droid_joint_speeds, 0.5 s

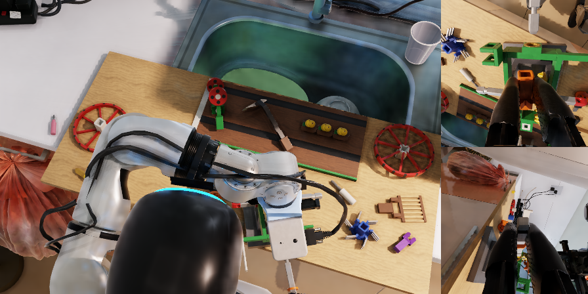R joints 51 -65 -15 -23 -92 -52 -63, 72 -139 90, 24 96 -17, -6 19 98, 9. L joints -115 16 -84 -6 -23 26 -69, 192 -106 127, 5 -17 -98, -26 95 -18, 14. Camera -90 -50 860, 47 8 -88, 16 -99 0

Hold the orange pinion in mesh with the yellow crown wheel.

[0.01, -0.01, 0.00, 0.00, 0.00, 0.02, 0.00, 1.00, 0.00, 0.00, 0.00, 0.00, 0.00, 0.00, 0.00, 1.00]
